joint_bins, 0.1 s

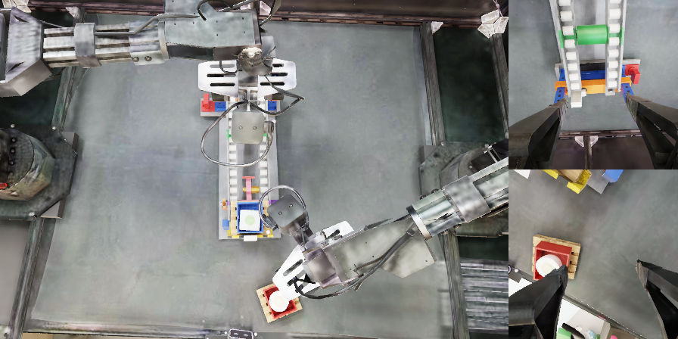R joints 28 10 15 -6 63 81, -169 -110 96, 5 9 -99, 63 -78 -4, 70. L joints 10 24 -20 8 87 94, 114 5 181, 12 2 -99, -7 100 1, 61. Camera -209 -11 784, 29 0 -96, 3 -100 1

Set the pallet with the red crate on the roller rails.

128 134 121 131 131 132 242 128 128 128 128 128 128 216
